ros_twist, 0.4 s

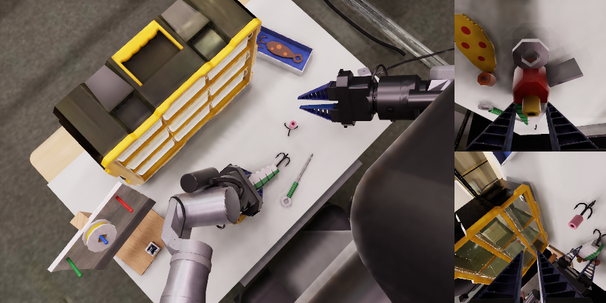R 259 -238 151, 72 47 -51, -67 29 -68, 22. L 215 -49 21, -8 -44 -90, 98 -18 1, 42. Camera 178 82 1016, 14 -14 -98, -71 -71 0

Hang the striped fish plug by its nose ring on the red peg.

right_twist: {linear: {x: 0.000, y: 0.000, z: 0.000}, angular: {x: 0.00, y: 0.00, z: 0.00}}
right_gripper: {position: 0.022}
left_twist: {linear: {x: -0.008, y: -0.004, z: 0.127}, angular: {x: 0.19, y: -0.67, z: -1.02}}
left_gripper: {position: 0.001}
